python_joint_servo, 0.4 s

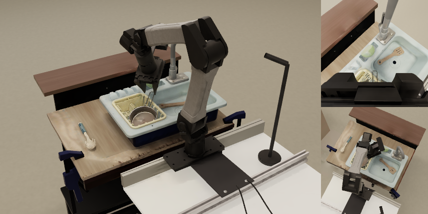R joints 13 79 58 -53 26 57, 265 19 129, 33 -37 -87, -74 -67 0, 37. Camera -832 593 911, 72 -40 -57, -49 -87 0
arm.servo_j([0.226, 1.383, 1.009, -0.927, 0.451, 0.996])
arm.gripper.move(0.037)

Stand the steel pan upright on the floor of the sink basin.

arm.servo_j([0.191, 1.411, 0.954, -0.802, 0.423, 0.919])
arm.gripper.move(0.038)
